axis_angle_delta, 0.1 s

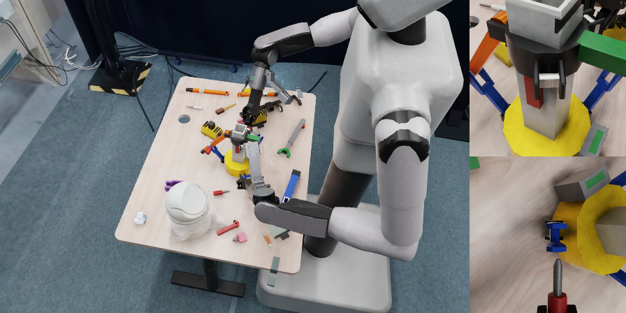R 339 -209 87, 11 59 -80, 50 66 56, 14. L 305 17 82, 31 -69 -65, -91 -41 0, 21. Camera 214 696 1121, 11 -59 -80, -98 -19 0

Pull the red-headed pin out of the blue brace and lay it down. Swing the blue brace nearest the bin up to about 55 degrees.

right position: 0.0 -0.1 0.0; rotation: -0.77 0.12 -0.63 0.3; gripper: 0.0
left position: 0.0 0.0 0.0; rotation: -0.70 -0.11 -0.71 0.1; gripper: 1.2
